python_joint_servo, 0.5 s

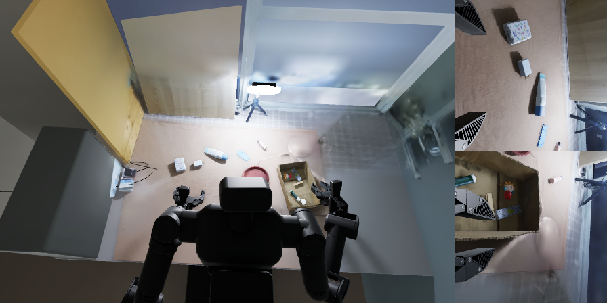R joints 36 -16 -37 -127 -11 40 39, 335 -440 109, 75 16 -64, 21 -98 0, 44. L joints 57 15 4 -143 12 26 3, 275 234 101, 81 -9 -57, -12 -99 -1, 108. Camera -142 39 1366, 45 2 -89, 6 -100 1
right.servo_j([0.634, -0.273, -0.644, -2.216, -0.187, 0.704, 0.686])
right.gripper.move(0.044)
left.servo_j([1.003, 0.266, 0.067, -2.497, 0.205, 0.456, 0.051])
left.gripper.move(0.108)

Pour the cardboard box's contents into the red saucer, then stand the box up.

right.servo_j([0.619, -0.279, -0.611, -2.151, -0.176, 0.652, 0.676])
right.gripper.move(0.042)
